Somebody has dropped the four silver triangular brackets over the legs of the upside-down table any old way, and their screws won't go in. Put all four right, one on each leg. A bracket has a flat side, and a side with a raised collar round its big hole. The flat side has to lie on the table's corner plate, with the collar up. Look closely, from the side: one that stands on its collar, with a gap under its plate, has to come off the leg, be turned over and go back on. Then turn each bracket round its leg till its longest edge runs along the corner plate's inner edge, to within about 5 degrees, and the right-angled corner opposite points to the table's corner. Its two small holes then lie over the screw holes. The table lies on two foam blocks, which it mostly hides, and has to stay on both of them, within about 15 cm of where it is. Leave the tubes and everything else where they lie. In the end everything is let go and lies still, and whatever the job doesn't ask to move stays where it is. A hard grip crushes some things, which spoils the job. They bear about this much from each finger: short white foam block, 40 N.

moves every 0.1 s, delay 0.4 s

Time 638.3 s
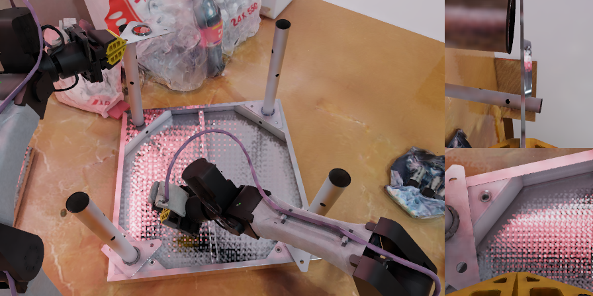C557 R463673311422562508509499600000 L448608384572517568510402514002

R493515487498493502500 L489489501510496504498
R494516487498493501500 L489488500510496504498
R495514489498494501500 L490487500510496504498
R496511490498495501500 L491487500509496504498
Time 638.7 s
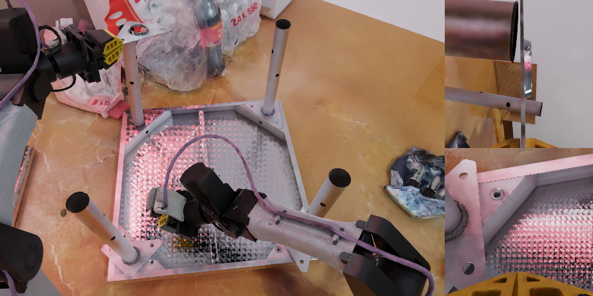C557 R462676310421561504505499600000 L446608384571517569510401514002

R497509491498496501500 L492487499509495504498
R497509492498497500500 L492487499509495504498
R497509492498497500500 L492487499509495504498
R497509492498497500500 L492487500509495504498
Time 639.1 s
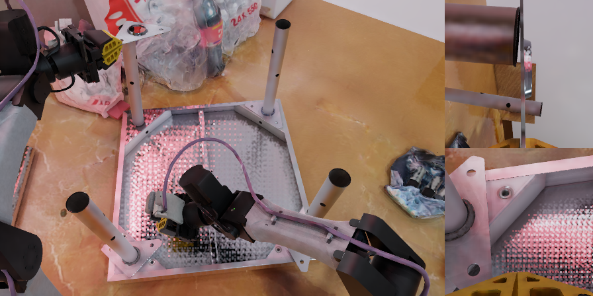C557 R461678308420560501501499600000 L446608384571516568510401513002

R497509492498497500500 L492487500509495504498
R497509492498497500500 L492487501508496504498
R497509492498497500500 L492488501508496504498
R498508493498497500500 L493488501508496504498
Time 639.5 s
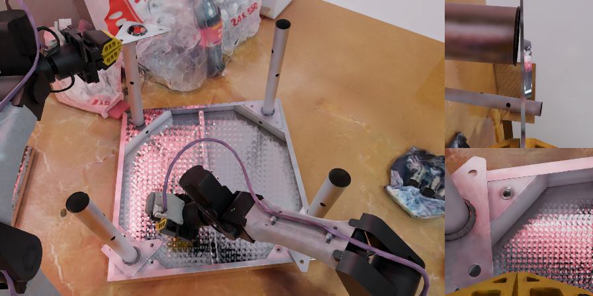C557 R461678308419559501500499600000 L445608384571516569510401513002

R499506496 L494488501508496503498
R500502499 L494488501508496503498
L494488501508496503498
L494488501508496503498
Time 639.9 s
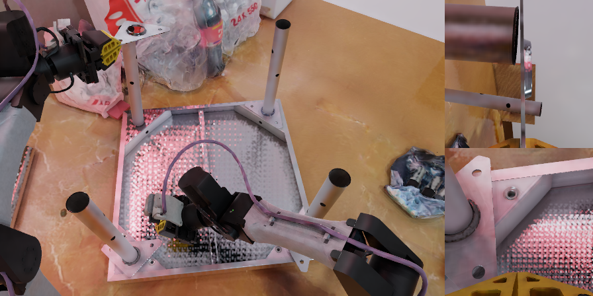C557 R460679307419559499499500600000 L445608384571516569510401512002

L494487501508496503498
L494488501507496503498
L495490501506497503498
L495492501505497503498
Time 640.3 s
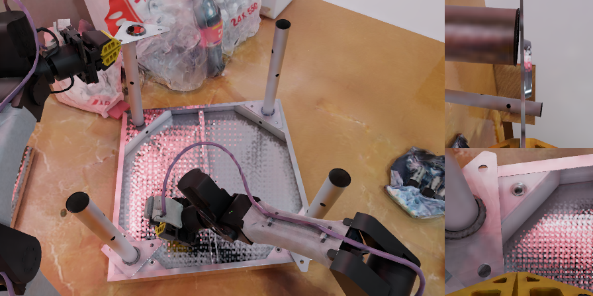C557 R460680306419559497497501600000 L445608384571515569510401511002

L495491501505497503498
L495492501505497503498
L495492501505497503498
L495492501505497503498
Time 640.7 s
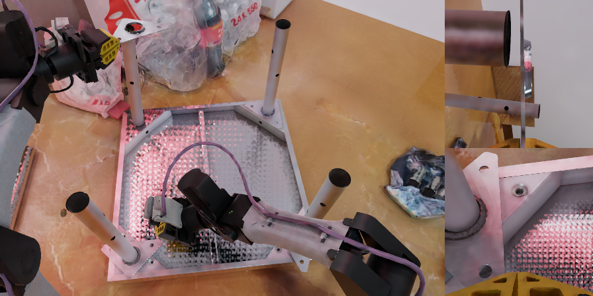C557 R460680306419559497497501600000 L445607384570514570511401509002

L495492501505497502498
L495492501505497502498
L495491501505497502498
L495492501504497502498
L495492501504497502498
L494494501510498508498
L492496501515499514498
L491497502519500520498
L490497502522501522498
L491498502523502523498
L491499502523502524498
L492499502523503524498
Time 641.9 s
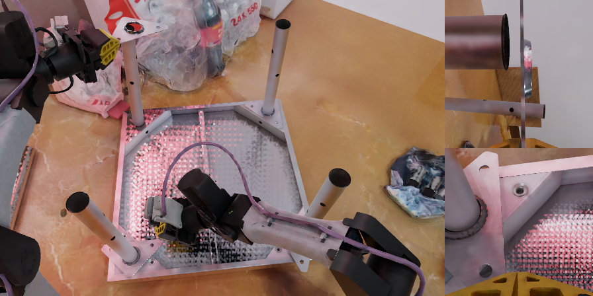C557 R460680306419559497497501600000 L444607384570514570514401505002

L493498501524504525498
L494500501524504525498
L494502502524504524498
L495503502519503519498
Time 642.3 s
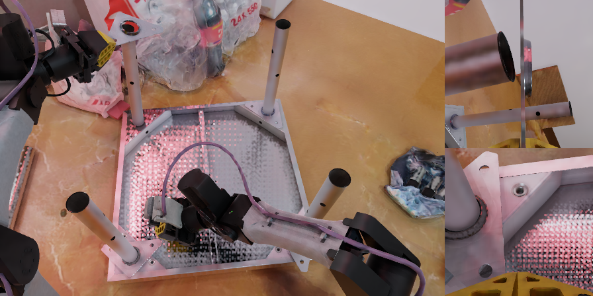C557 R460680306419559497497501600000 L442608385569515571532406488002

L495502501515502515498
L496501500511501510498
L496502500509500507498
L494499502507500504498
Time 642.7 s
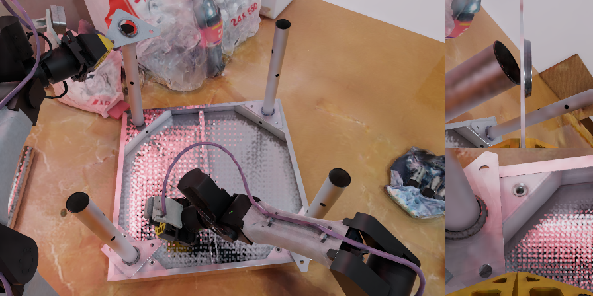C557 R460680306419559497497501600000 L440610386569515571550420468002

L491497504506500503498
L488497507504499502498
L486498510504499502498
L485500512502498501498
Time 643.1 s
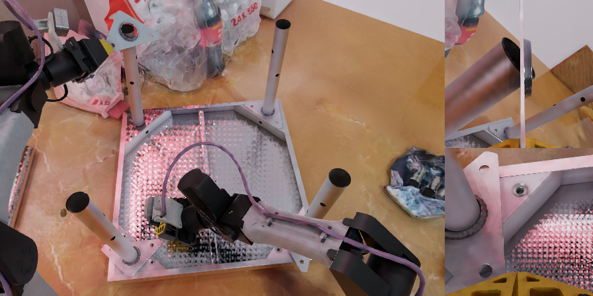C557 R460680306419559497497501600000 L439612386569515571556427461002

L484501514500497499498
L485504512494495493498
L487505511488494487498
L488504510484493483498
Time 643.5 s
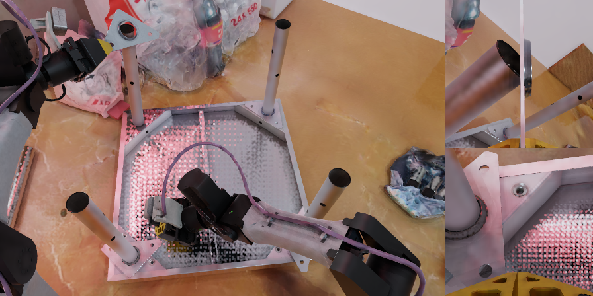C557 R460680306419559497497501600000 L438611386571513570555428458002

L488504509482492481498
L488504509481492480498
L489504509480491479498
L489504509479491478498
